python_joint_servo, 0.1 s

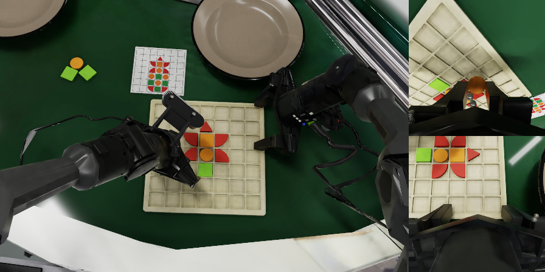R joints 11 123 -77 39 54 72, 368 -108 21, -5 51 -86, 100 10 0, 76. L joints -44 101 -53 7 26 -16, 280 53 38, 34 -21 -92, 56 83 2, 23. Camera -7 -1 865, 37 0 -93, 12 -99 5
right.servo_j([0.190, 2.146, -1.350, 0.680, 0.948, 1.259])
right.gripper.move(0.076)
left.servo_j([-0.766, 1.764, -0.926, 0.128, 0.460, -0.273])
left.gripper.move(0.023)

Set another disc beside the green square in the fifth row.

right.servo_j([0.197, 2.175, -1.337, 0.660, 0.944, 1.278])
left.servo_j([-0.828, 1.738, -0.881, 0.146, 0.309, -0.306])
left.gripper.move(0.011)
